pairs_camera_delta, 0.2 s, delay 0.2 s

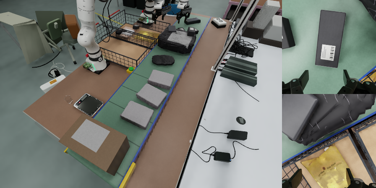R 172 -695 1242, 7 47 88, -83 51 -21, 88. L 436 -767 1380, 2 59 81, -95 25 -16, 73. Camera 872, -1 -60 -80

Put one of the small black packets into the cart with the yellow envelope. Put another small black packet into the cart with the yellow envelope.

R: position x=+96 y=+31 z=-46 rotation rx=+2.2 ry=+11.5 rz=+26.2 grip=+1 | L: position x=+114 y=+27 z=-19 rotation rx=-0.7 ry=-4.9 rz=-5.8 grip=-1
